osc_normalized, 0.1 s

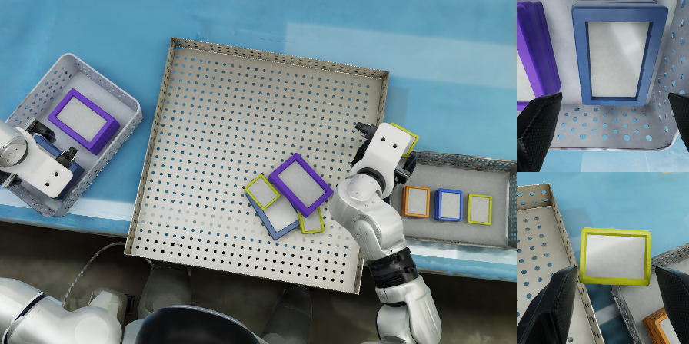R 396 -198 89, 73 -34 -60, -28 -94 18, 57. L 227 372 81, 5 13 -99, -93 38 0, 78. Camera 135 -35 966, 19 5 -98, 25 -97 0

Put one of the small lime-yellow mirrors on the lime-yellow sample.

[0.006, -0.075, 0.005, 0.048, -0.008, -0.104, 0.11, 0.000, 0.000, 0.000, 0.000, 0.000, 0.000, -0.84]
